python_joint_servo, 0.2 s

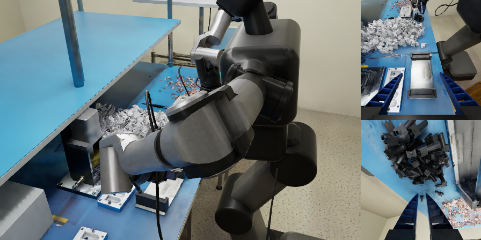R joints 97 -136 -72 -136 -70 69 -75, 178 -326 15, -12 -21 -97, 87 -49 0, 19. L joints -21 104 -47 -111 -29 -54 23, 238 240 111, -5 -74 -67, -100 7 0, 102. Camera -49 917 755, 26 -81 -54, -95 -30 0
right.servo_j([1.696, -2.368, -1.265, -2.381, -1.225, 1.212, -1.314])
right.gripper.move(0.019)
left.servo_j([-0.361, 1.812, -0.814, -1.934, -0.509, -0.936, 0.400])
left.gripper.move(0.102)

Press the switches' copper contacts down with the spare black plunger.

right.servo_j([1.705, -2.373, -1.261, -2.376, -1.216, 1.206, -1.309])
right.gripper.move(0.020)
